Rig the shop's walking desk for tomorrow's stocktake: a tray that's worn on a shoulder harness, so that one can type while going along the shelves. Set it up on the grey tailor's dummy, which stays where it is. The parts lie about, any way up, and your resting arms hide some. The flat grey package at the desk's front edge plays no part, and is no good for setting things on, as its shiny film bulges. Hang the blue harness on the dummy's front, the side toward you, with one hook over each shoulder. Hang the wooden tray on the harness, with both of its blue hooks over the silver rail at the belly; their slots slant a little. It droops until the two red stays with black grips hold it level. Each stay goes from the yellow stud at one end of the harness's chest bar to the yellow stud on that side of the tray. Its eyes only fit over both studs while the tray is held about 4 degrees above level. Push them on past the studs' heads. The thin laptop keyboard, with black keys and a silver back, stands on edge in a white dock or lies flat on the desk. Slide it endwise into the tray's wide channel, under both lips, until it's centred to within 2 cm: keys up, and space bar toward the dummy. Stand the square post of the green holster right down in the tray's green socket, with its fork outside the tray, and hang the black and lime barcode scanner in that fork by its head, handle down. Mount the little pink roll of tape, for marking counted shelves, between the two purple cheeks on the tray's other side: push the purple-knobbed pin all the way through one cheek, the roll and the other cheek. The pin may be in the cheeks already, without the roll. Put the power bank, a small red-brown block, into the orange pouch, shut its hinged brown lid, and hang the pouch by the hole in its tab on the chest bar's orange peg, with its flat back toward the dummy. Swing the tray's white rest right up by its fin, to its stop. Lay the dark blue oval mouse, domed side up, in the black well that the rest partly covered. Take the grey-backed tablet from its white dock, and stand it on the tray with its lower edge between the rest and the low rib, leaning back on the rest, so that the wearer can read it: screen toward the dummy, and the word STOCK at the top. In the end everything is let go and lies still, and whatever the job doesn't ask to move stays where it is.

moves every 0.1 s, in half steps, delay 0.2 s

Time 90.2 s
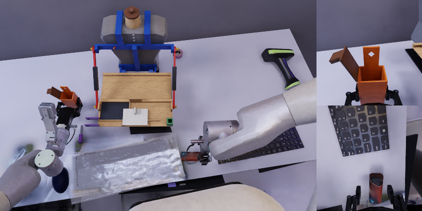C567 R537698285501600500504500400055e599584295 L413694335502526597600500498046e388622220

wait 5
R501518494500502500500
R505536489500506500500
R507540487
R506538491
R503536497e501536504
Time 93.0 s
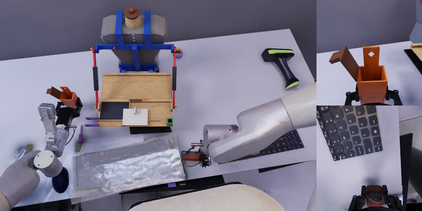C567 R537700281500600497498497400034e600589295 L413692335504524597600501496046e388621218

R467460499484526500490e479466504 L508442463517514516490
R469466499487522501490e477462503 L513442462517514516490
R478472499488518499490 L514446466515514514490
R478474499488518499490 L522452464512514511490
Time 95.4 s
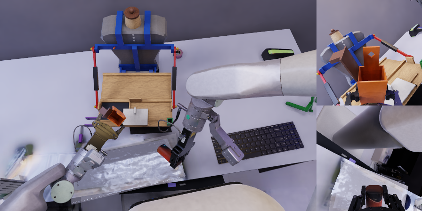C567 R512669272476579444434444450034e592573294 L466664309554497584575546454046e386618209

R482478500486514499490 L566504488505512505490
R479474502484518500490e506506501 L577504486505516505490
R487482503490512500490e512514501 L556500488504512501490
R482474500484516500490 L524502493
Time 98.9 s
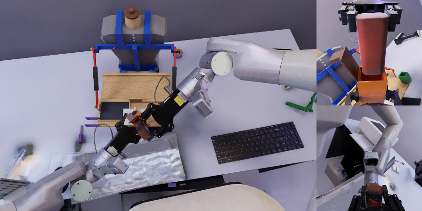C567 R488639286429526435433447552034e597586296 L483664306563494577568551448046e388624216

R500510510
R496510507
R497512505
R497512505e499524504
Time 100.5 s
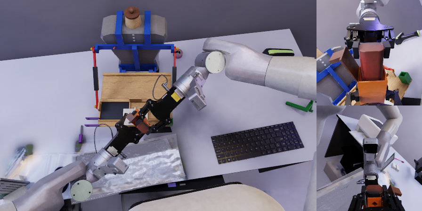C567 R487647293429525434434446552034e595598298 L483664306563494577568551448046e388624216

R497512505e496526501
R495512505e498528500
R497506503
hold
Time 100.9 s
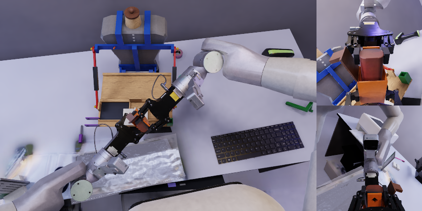C567 R486649294429525434433446552034e594600298 L483664306563494577568551448046e388624216

hold
hold
R500500500500498500514
R500500500500498500509
R498500500500500500507
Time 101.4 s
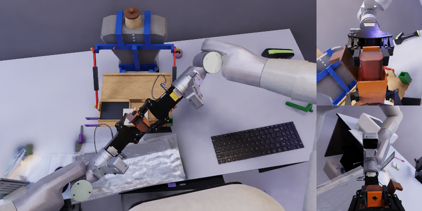C567 R486649294429524434433447552034e594602298 L483664306563494577568551448046e388624216

hold
hold
hold
R512496509
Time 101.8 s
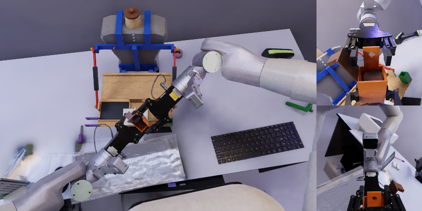C567 R486649295429524434433447552042e594602298 L483664306563495577568551448046e388624216

R522492519
R523492526
R513496517
R510496512
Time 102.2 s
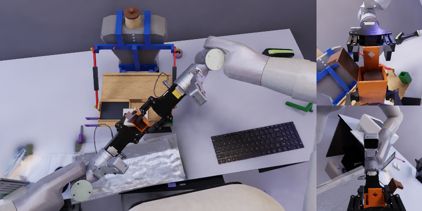C567 R489648296429524433433447552042e594602298 L483664306563495577568551448046e388624216

R512494513
R513494515
R511494515
R511494515
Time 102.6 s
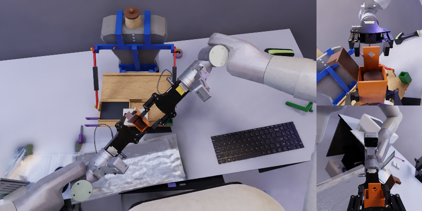C567 R491648299429524434433447552042e595602298 L483664306563494577568551448046e388624216

R512494513
R508496512
R505496507
R501498504
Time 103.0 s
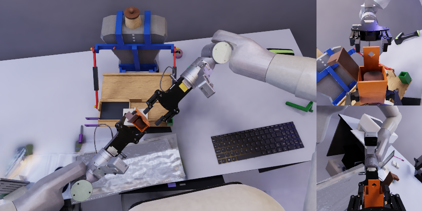C567 R493647301429525434433447552042e596601298 L483664306563494577568551448046e388624216

hold
hold
R525514499498508502500 L500498508500496502490
R550530497496514501500 L500496516497492503490
R546530494494510499500 L499494514497494503490
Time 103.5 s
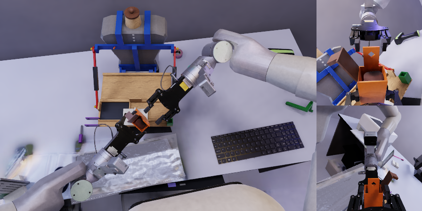C567 R494647301428524435434446553042e597601297 L483664306563495578568551448046e388624217

R545526491494512499500 L500494516499494504490
R554532489494516499500 L497496524497490505490
R566542488492518498500e568524450 L500492527497488505490
R547530492494514499500e550524460 L500490518499492504490
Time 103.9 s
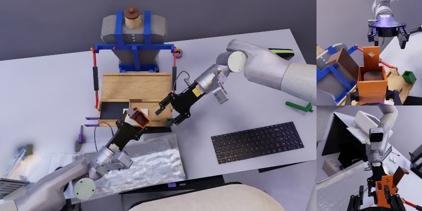C567 R503652301423522441439448560042e606603292 L483664309559499581569552450046e388624218

R522500523493516492460 L501488531497488505490
R507476551493518484460 L497490553492478510490
R502468556495516485471 L501482549494480511490
R498466557497512487490 L503478542495482511490
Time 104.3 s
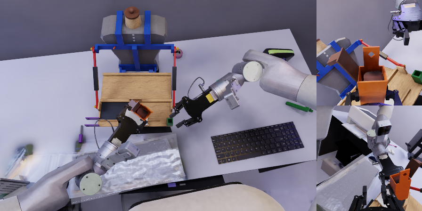C567 R511656303417524449444454569019e614605286 L483664315550505586571554455046e389625221

R494464562497512485500 L499480543495482511490
R492458566497514485500 L501476543495482511490
R492468545500510490500 L499482531498488508490
R492470545500508490500 L502478529498488508490e515516524
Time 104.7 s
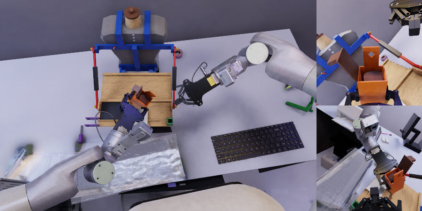C567 R510650315416531456447464577000e613600287 L482662324536514592572558462046e392627228

R492466556495512487500 L492484537495482513490e522518531
R488456565497514485500 L497476540495482511490
R491468543500508490500 L499482531496488507490
R487466542498510489500 L497476530498486510490
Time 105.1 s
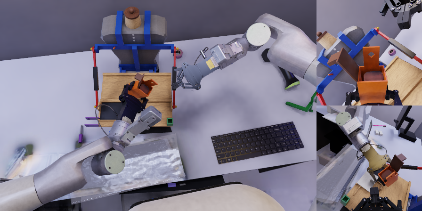C567 R509643325416538463451471582000e610596289 L481659331524520595571562468046e396629234

R484466552493514484500 L490478537495482513490
R478458561496514483500 L495470542497482514490
R485470540498508489500 L495478530498488510490
R469472530494510489500 L501488513
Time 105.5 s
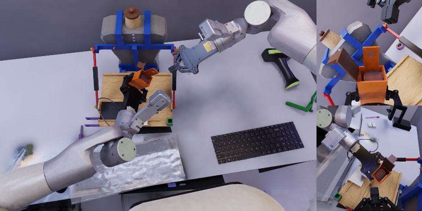C567 R506637335417546469456479587000e606592292 L480656337512526596569567473046e401631241

R454474533488516481500 L497496505
R456472525491512484500 L495498503
R457464509493514484500 L495498503
R453456498492520480500 L496500501
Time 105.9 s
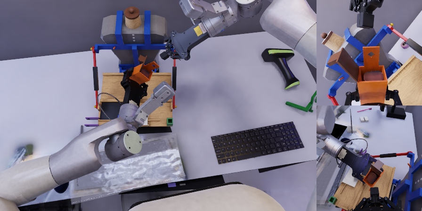C567 R500632342420553473462490592000e598587295 L480654340508527596568569475046e403632245

R456452488495514485500 L496500501
R451462483496516483500 L496500501
R440472483494522480500 L496500501
R449478479497514485500 L496500501
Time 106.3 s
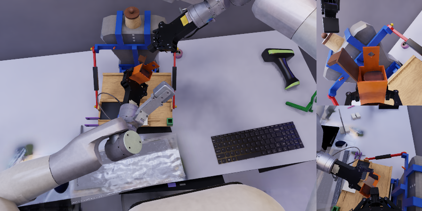C567 R491624343424562481475499597000e593580296 L480654340508527596568569475046e403632245

R456494484499514485500 L496500501
R459508493500520482500
R460510487500514484500
R471510492500518482500
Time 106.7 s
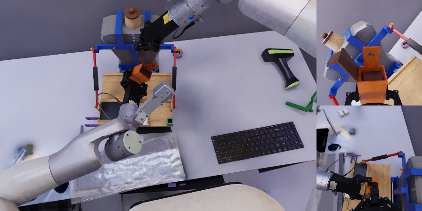C567 R482622341430570490491504599000e588574296 L480654340508527596568569475046e403632245

R480512500500526480500
R484506497501514486500
R495504497500514484500
R503504505501526478500
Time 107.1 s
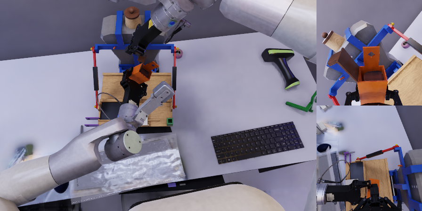C567 R477625341439579500506505600000e582570296 L480654340508527596568569475046e403632245

R503502503502520482500
R506504499501512488500
R510508502500512490500
R510506502501512488500e482470488
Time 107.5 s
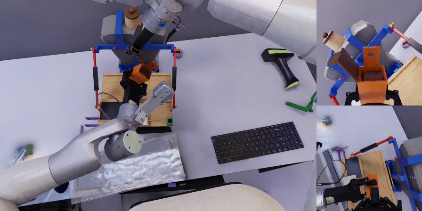C567 R478626342450586508522503598000e577568296 L480654340508527596568569475046e403632245

R508506500500510490500e477462483
R507500508504504493500
R503498505
hold
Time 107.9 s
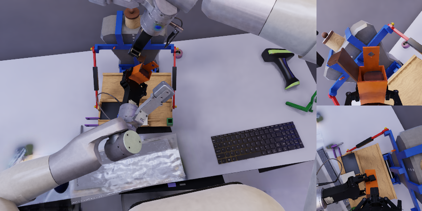C567 R479627342457590511529502596000e575564294 L480654340508527596568569475046e403632245

hold
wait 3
R502504498
R503510497
R506514493500500502500
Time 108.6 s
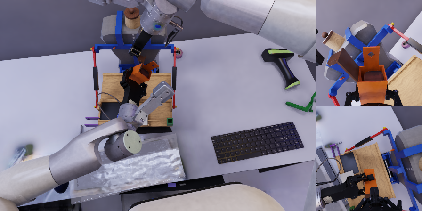C567 R480627342458590512529501596000e574563294 L480654340508527596568569475046e403632245

R506516493e506482489
R506514493500500502500e501476486
R511506496503500503500
R512502492503500507500
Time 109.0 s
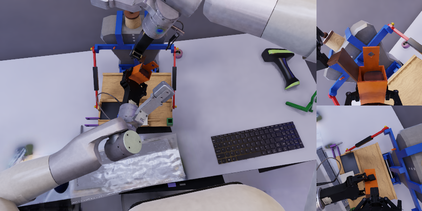C567 R480630342456589512529502596000e576562293 L480654340508527596568569475046e403632245

R513504495503502507500
R513502495502502511500
R514500491503500515500e541500489
R514500493501502513500e539500490
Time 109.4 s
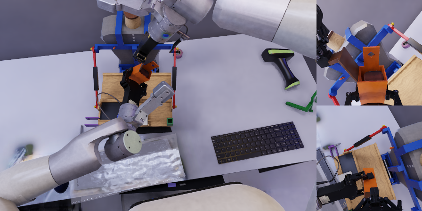C567 R482630341453587515530500595000e580561292 L480654340508527596568569475046e403632245

R518502494501502513500
R514502493502502517500
R514506493503502513500
R512506490501500513500
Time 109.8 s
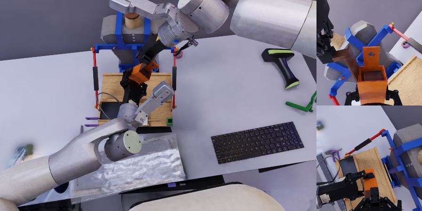C567 R485630341444581518531501595000e588562290 L480654340508527596568569475046e403632245

R512506492502500517500
R513508495503502515500
R516512493501502513500
R514512493503502515500
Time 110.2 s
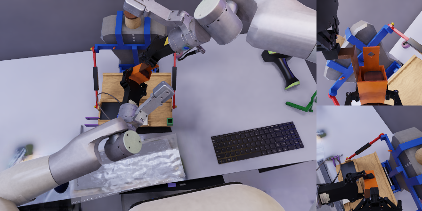C567 R487630340435574521531501595000e597566288 L480654340508527596568569475046e403632245

R514512493501502515500
R514514491501500515500
R514514493503500515500
R514516493501502513500
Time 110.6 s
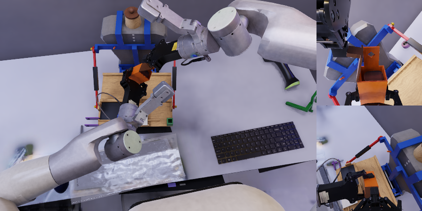C567 R489631340427564523532501595000e604571287 L480654340508527596568569475046e403632245

R511516494501502513500
R510516494501502515500
R510518492501502515500e528536492
R510518492501502515500e526536491
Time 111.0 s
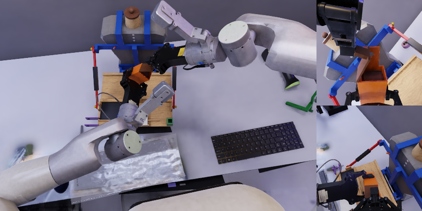C567 R490633339422557525532502595000e609575285 L480654340508527596568569475046e403632245

R508518493500502516500
R508518493501502515500
R508520493501502515500
R506518493503502515500
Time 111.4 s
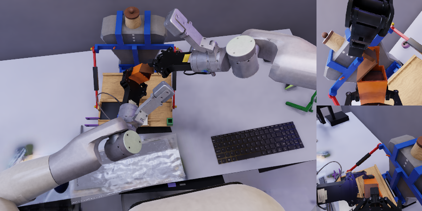C567 R492635339416547528533503594000e614581284 L480654340508527596568569475046e403632245

R508520493501502513500
R506522493501500515500
R503522495502500517500
R505524497499502512500
